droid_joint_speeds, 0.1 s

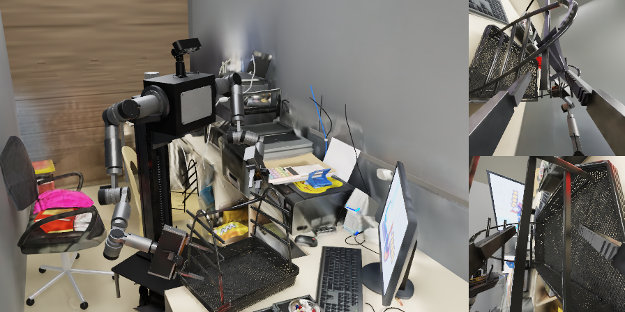R joints 114 -68 -41 -47 65 82 -22, 524 -520 131, 79 51 -35, -15 -39 -91, 92. L joints -116 -119 136 -67 -18 36 -53, 523 -216 285, 41 -85 -33, -17 -43 89, 50. Camera 1286 -1482 964, -52 78 -34, 83 56 0

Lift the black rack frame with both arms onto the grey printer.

[0.03, -0.01, -0.01, 0.04, -0.02, -0.03, -0.02, 0.00, -0.03, -0.02, 0.00, 0.07, 0.00, -0.04, -0.01, 0.46]
